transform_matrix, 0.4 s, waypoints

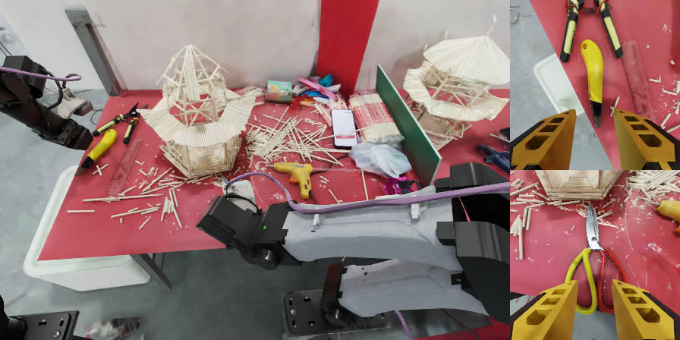R 189 -127 49, 63 12 -77, 20 -98 2, 39. L 438 291 79, 31 -14 -94, -41 -91 0, 45. Camera -83 -118 589, 61 -8 -79, -9 -100 4
right matrix: 0.747 0.201 0.634 0.189 0.165 -0.980 0.115 -0.127 0.644 0.019 -0.765 0.049; gripper: 0.039
left matrix: 0.857 -0.410 0.312 0.438 -0.386 -0.912 -0.139 0.291 0.341 -0.001 -0.940 0.079; gripper: 0.045

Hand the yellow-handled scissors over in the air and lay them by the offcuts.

right matrix: 0.748 0.213 0.628 0.192 0.168 -0.977 0.131 -0.129 0.642 0.007 -0.767 0.025
left matrix: 0.858 -0.409 0.311 0.438 -0.385 -0.913 -0.139 0.291 0.340 0.000 -0.940 0.079; gripper: 0.046
